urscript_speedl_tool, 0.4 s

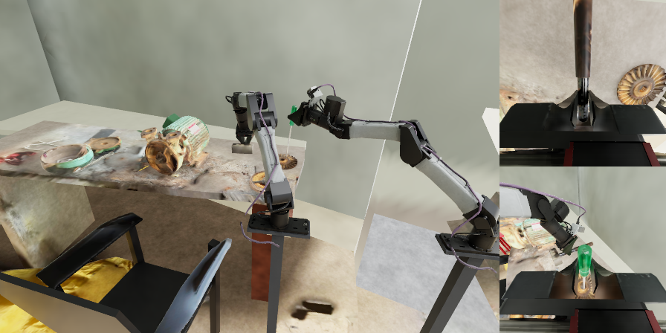R 185 415 1178, -70 -11 70, 71 1 71, 22. L -17 584 1255, 14 89 43, 98 -6 -19, 21. Camera 655, 0 49 87, 100 0 0

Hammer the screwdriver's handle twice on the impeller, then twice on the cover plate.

speedl(in_tool([0.000, 0.000, 0.000, 0.00, 0.00, 0.00]), a=5) # right
rq_move(255) # right
speedl(in_tool([0.048, 0.020, -0.036, 0.01, 0.20, -0.37]), a=5) # left
rq_move(255) # left
